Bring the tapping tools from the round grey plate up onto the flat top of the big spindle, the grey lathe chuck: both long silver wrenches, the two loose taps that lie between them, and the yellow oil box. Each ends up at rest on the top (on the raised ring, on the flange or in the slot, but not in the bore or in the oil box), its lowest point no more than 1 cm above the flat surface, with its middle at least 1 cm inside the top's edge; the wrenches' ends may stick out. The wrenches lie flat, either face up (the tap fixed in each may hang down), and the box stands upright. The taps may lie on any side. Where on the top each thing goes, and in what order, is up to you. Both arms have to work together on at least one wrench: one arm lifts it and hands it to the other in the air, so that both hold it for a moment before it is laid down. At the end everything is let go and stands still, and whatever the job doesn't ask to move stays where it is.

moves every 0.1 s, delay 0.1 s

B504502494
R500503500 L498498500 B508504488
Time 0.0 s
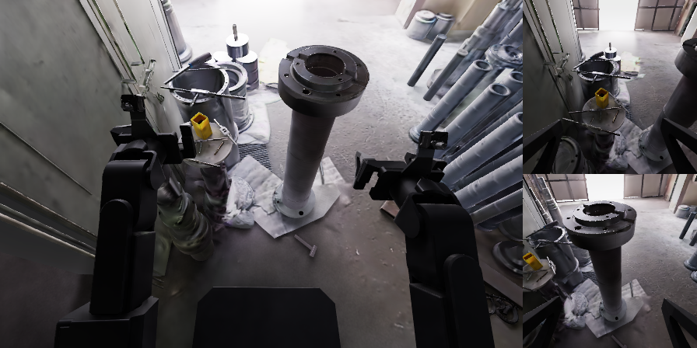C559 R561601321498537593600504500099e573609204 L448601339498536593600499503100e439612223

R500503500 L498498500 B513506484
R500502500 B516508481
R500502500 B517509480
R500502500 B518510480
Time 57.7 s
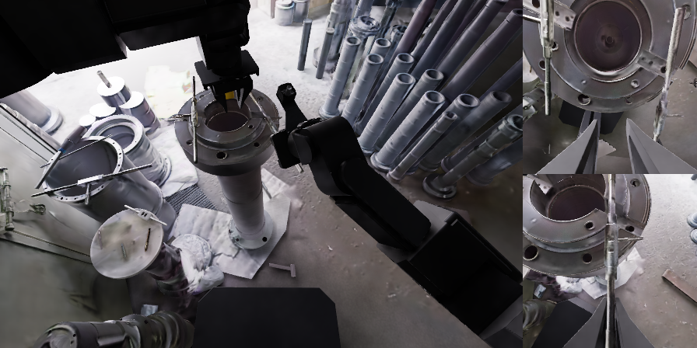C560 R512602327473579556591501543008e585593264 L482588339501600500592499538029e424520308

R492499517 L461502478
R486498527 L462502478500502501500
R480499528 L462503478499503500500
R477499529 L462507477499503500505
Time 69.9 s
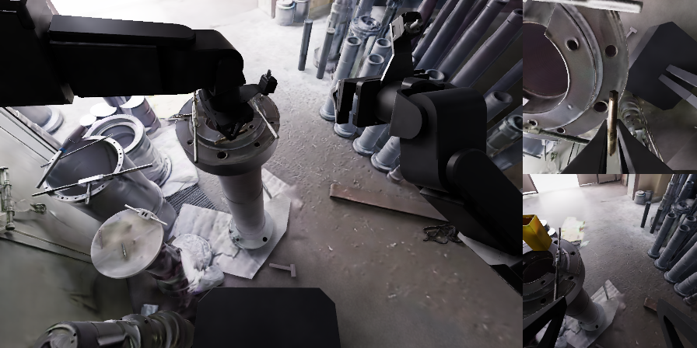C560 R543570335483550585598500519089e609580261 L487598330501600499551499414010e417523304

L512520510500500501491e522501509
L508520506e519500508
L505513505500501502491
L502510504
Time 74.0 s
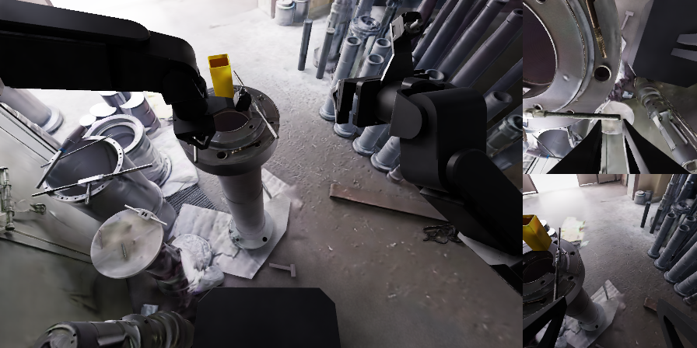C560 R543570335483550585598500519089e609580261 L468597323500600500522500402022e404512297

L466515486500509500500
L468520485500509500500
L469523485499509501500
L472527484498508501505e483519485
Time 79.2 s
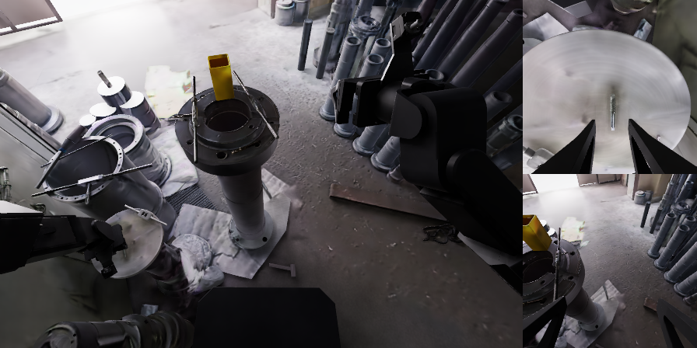C560 R543570335483550585598500519089e609580261 L388689289499600500413499451033e397566271

hold
L499504500
L498508500500499500500
L498509500
L498507500500498500500
L497506501
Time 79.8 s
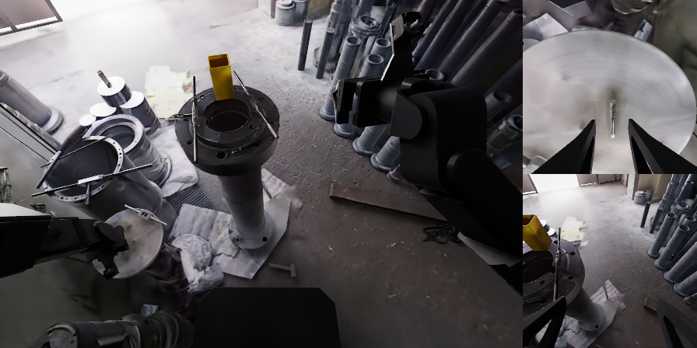C560 R543570335483550585598500519089e609580261 L389692289500600499413500451033e399569271

L497506501
L499505501
L500503501
L499502501
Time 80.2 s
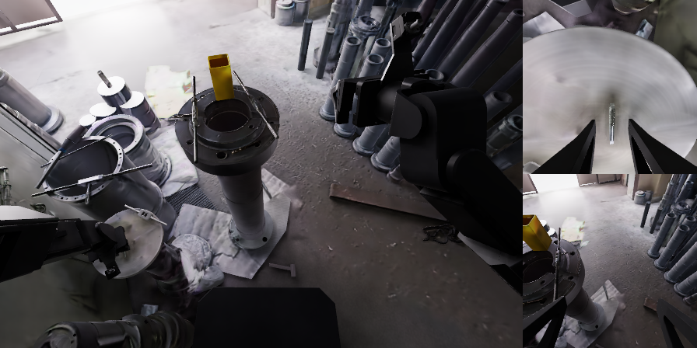C560 R543570335483550585598500519089e609580261 L388694289500600500413499450033e401571271

L498501500
hold
hold
hold
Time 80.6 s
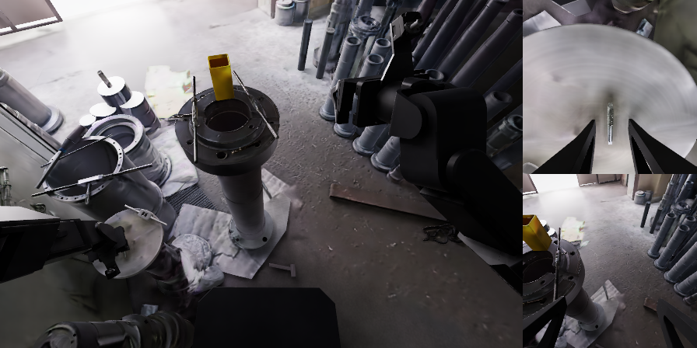C560 R543570335483550585598500519089e609580261 L387694289499600500413499450033e401572271

L501500500501500500467
L501500500501500500467
L501500499500500500481
L499500499500500500495
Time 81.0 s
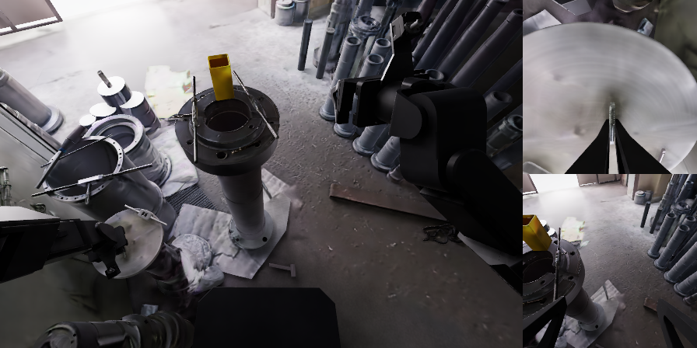C560 R543570335483550585598500519089e609580261 L387694289499600500413499450006e401572271

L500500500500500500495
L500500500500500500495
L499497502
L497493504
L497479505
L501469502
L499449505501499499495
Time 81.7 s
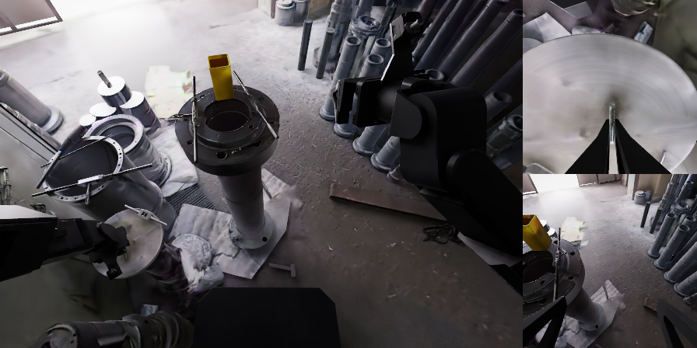C560 R543570335483550585598500519089e609580261 L390690289501600499414500449005e396566270

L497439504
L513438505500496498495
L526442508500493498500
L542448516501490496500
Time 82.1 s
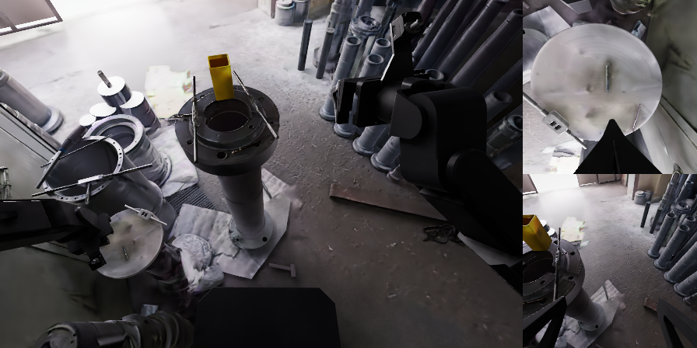C560 R543570335483550585598500519089e609580261 L390668291496600498419496442000e384548270

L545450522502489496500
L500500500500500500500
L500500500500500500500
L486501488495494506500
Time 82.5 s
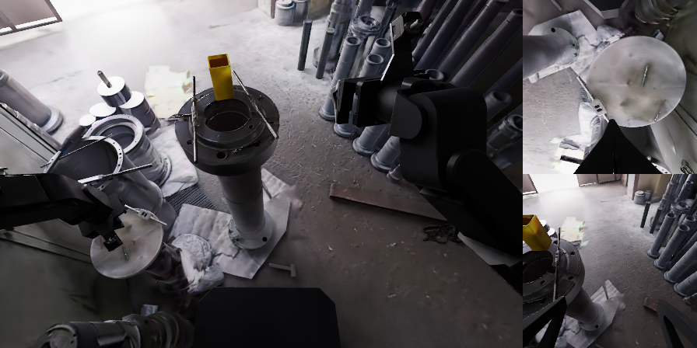C560 R543570335483550585598500519089e609580261 L400659297500600500423500436000e382541270

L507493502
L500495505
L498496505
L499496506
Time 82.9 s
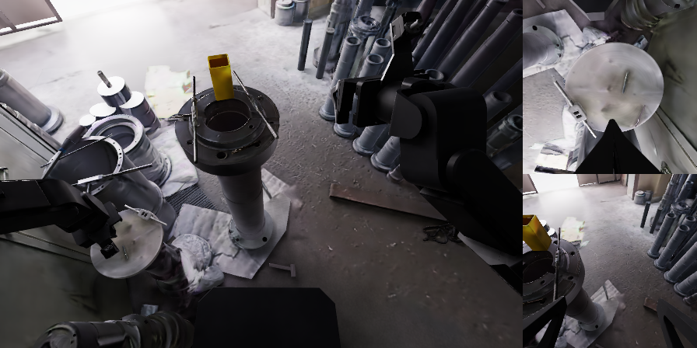C560 R543570335483550585598500519089e609580261 L399660293498600496425496434000e382542269

L499497503
L499498502
hold
L498499500
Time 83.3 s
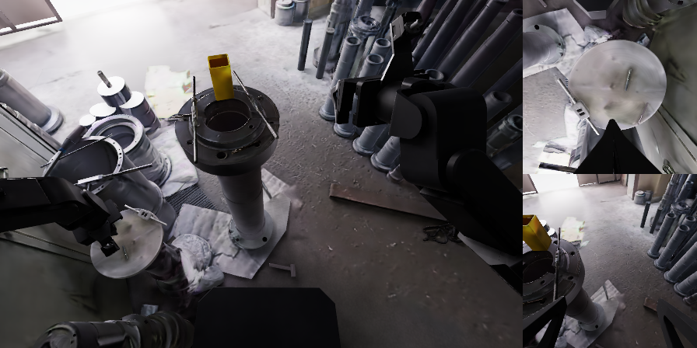C560 R543570335483550585598500519089e609580261 L399659294498600497425496434000e382542269

L498499500
L495508497501501500514
L492517494501503500509
L487526488499503501515
L484532484498503502507
L487537483498505502514
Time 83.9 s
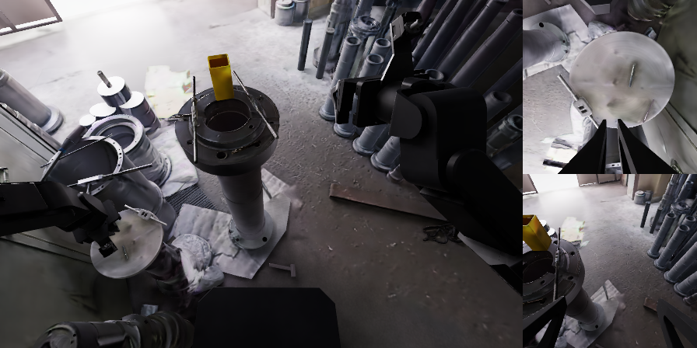C560 R543570335483550585598500519089e609580261 L395664295499600502422500437015e383545269

L491538484498506501510
L489537484498506501514
L487533485498505501510
L487528487499503502506
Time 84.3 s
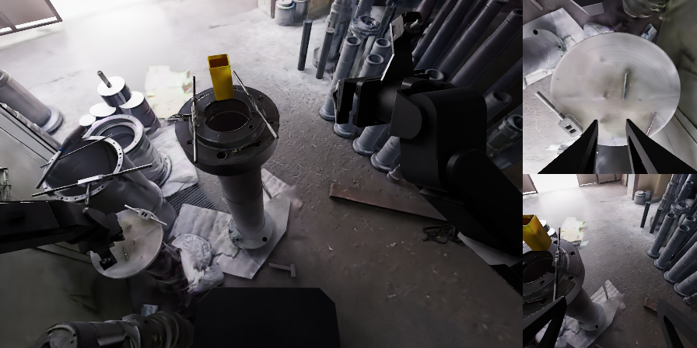C560 R543570335483550585598500519089e609580261 L392676291501600502417502444033e387553270

L490523490499503502500
L495518490498502501500
L498516493
L500516494
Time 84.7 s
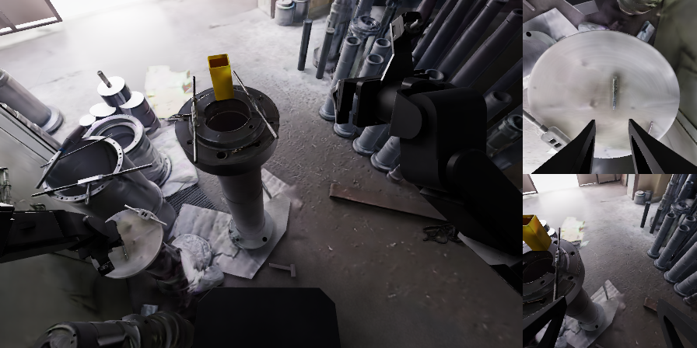C560 R543570335483550585598500519089e609580261 L389682290500600502416501446033e390559270

L502515494
L503514494
L502513495
L502514496
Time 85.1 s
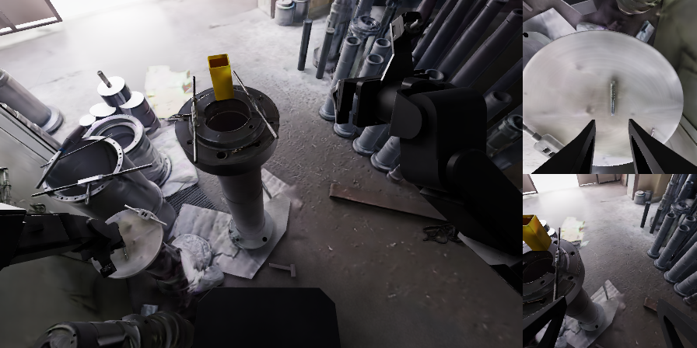C560 R543570335483550585598500519089e609580261 L389685289500600502416501446033e392562270

L503513496
L503510495
L503506495
L503505495
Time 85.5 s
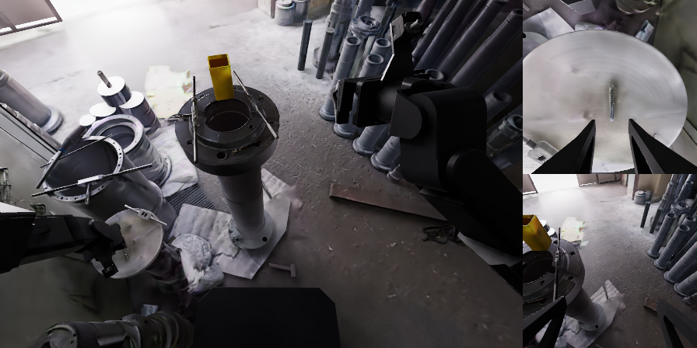C560 R543570335483550585598500519089e609580261 L389687289500600501415500447033e394564270

L503505495
L503505496
L503503498
hold
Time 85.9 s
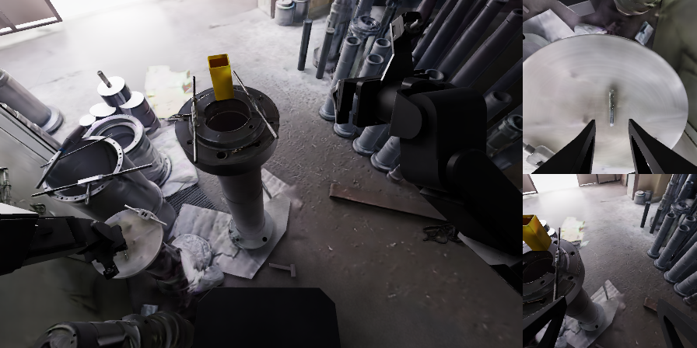C560 R543570335483550585598500519089e609580261 L390688288500600501415500447033e395565270

hold
hold
L500505500
L500508499500498500500
L500510499
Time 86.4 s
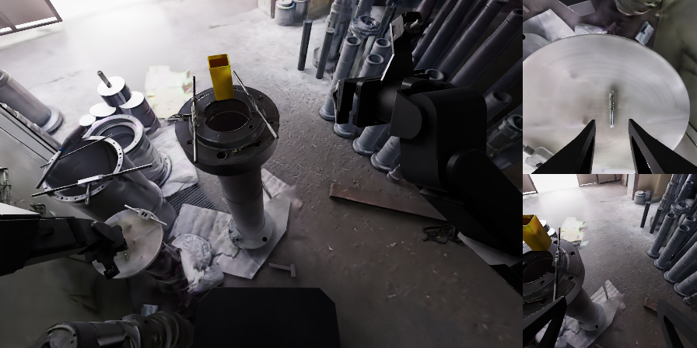C560 R543570335483550585598500519089e609580261 L389689288500600501416500446033e395566270

L500508499500498500500
L498507502
L499507502
L499505502
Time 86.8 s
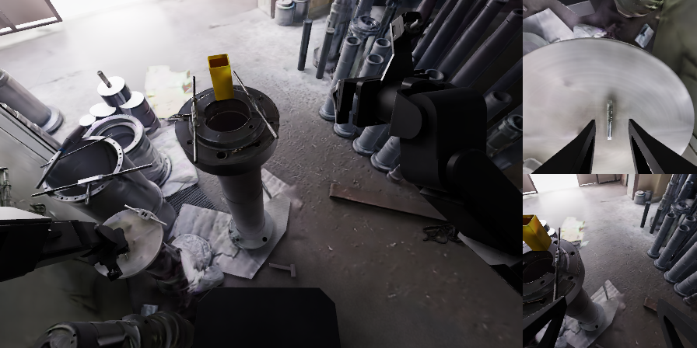C560 R543570335483550585598500519089e609580261 L389693287499600500417500445033e398569270

L501503502
L500502502
hold
hold
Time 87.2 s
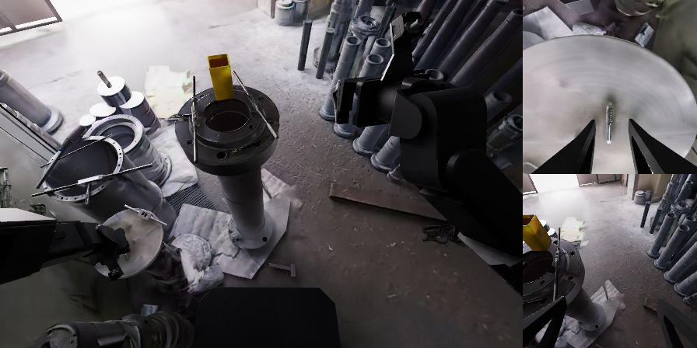C560 R543570335483550585598500519089e609580261 L389694287499600500417499445033e400571270

L502500501
L502500502
L502500501
hold
hold
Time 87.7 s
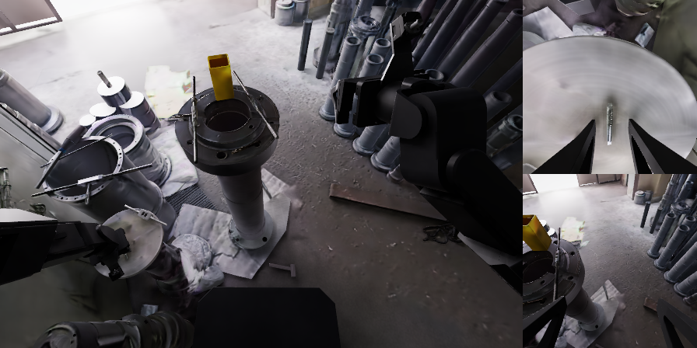C560 R543570335483550585598500519089e609580261 L389694288499600500417500444033e400571270

hold
L500501500
hold
L500501500500500501466
L500501500500500501466
L502501500500501500481
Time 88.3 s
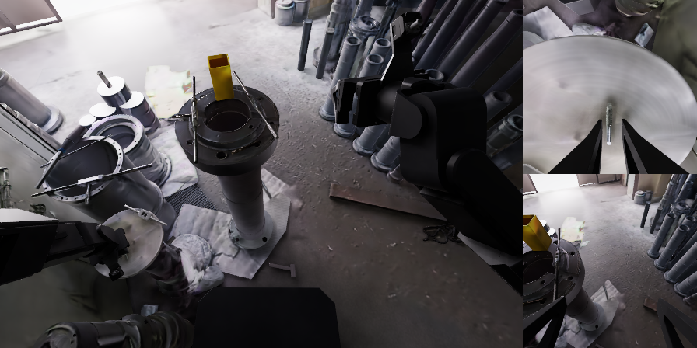C560 R543570335483550585598500519089e609580261 L388694287498600500417499444006e400572270

L503501501500501499495
L503501500500501499495
L502501500500501500495
L501497502
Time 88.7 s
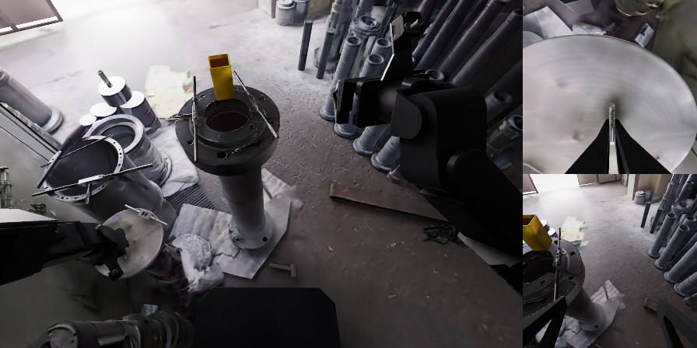C560 R543570335483550585598500519089e609580261 L389694288499600500417499444005e400571270

L500494504
L499480504
L498468501
L497448504501499499495
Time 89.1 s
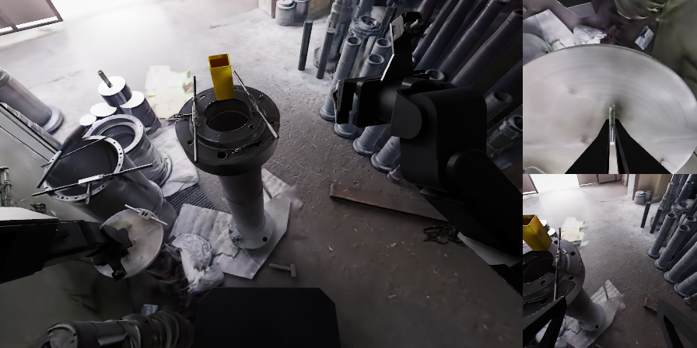C560 R543570335483550585598500519089e609580261 L395691288502600499417501445005e396566270

L488437502501498501495
L504435504500495499495
L521440508500493498495
L538446516501490496495
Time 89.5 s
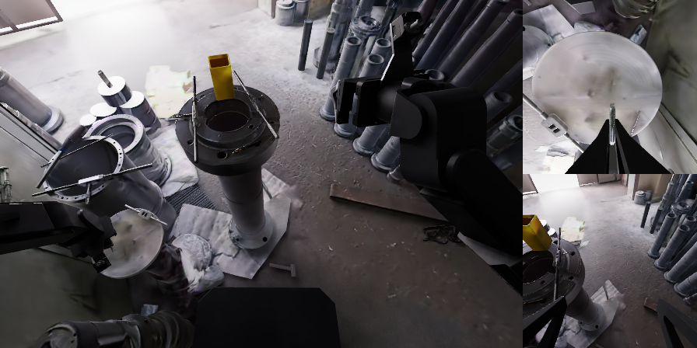C560 R543570335483550585598500519089e609580261 L391668289497600498422496438006e384549269

L541448522502488497495
L539449525503487498495
L535450524503486499495
L532450524502487499495
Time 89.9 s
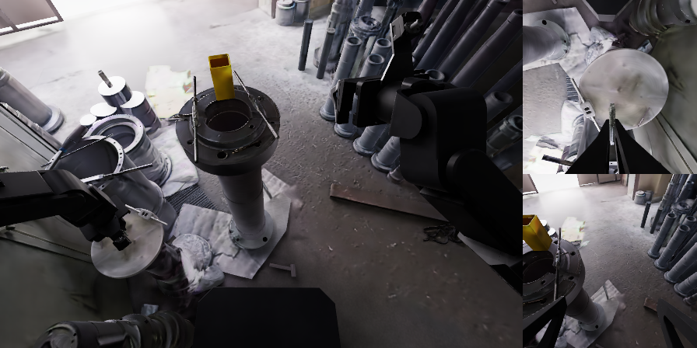C560 R543570335483550585598500519089e609580261 L409651297498600497436497423006e381540269

L533450525503487499495e495492495
L534450528504486499495e497497497
L537452527503486498495
L535456523502488500495
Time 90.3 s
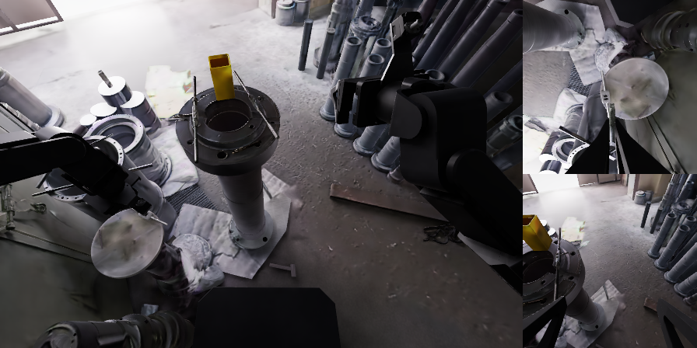C560 R543570335483550585598500519089e609580261 L422632305498600498456497410006e381537270

L538456526503488499495
L537452531504487499495
L534453529503488501495
L535456526503488501495
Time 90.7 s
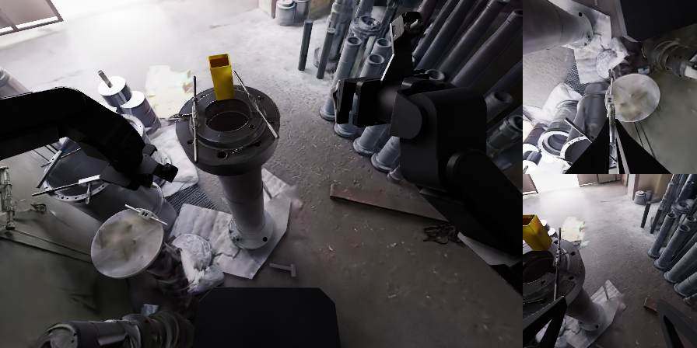C560 R543570335483550585598500519089e609580261 L438615314500600498476498403005e384535276

L537458524502488500495
L533468518501490500495
L529475518502492501495
L527483515501492501495
